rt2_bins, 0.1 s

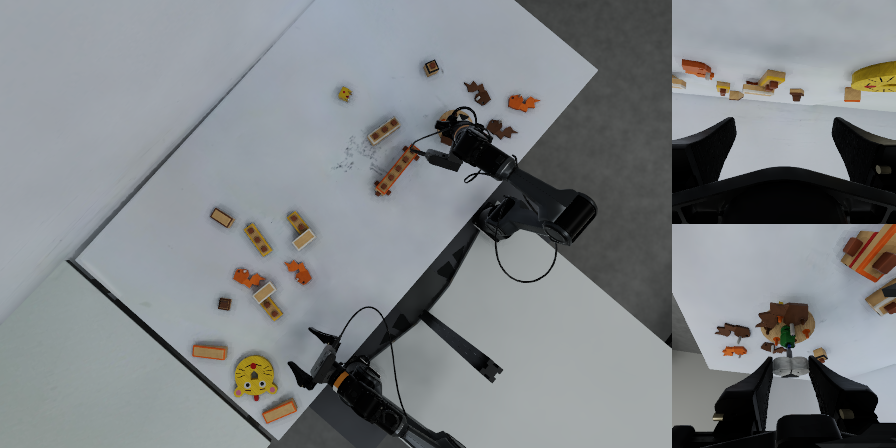R 247 -394 121, 21 -46 -87, 91 41 0, 45. L 170 319 91, 88 12 -46, -18 98 -7, 100. Camera 284 52 1340, 3 -3 -100, -75 -66 0

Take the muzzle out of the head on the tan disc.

0 132 127 134 131 121 121 255 128 128 128 128 128 128 0
